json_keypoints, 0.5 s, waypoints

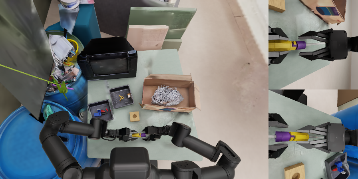R 247 -98 86, -6 65 -76, 100 8 -1, 41. L 245 -37 73, 3 -83 -55, -100 -4 0, 26. Camera 76 -7 1314, 38 -1 -92, 2 -100 2
{"right": {"points": [254.4, -175.7, 176.7, 216.7, -100.5, 85.9, 277.2, -95.6, 85.1]}, "left": {"points": [241.3, 63.0, 139.2, 222.3, -37.8, 72.8, 268.3, -36.1, 73.0]}}

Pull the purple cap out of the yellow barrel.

{"right": {"points": [254.0, -173.9, 171.3, 215.6, -98.7, 80.6, 277.3, -93.7, 79.7]}, "left": {"points": [241.1, 63.0, 139.1, 235.2, -37.3, 72.8, 255.2, -36.5, 72.9]}}
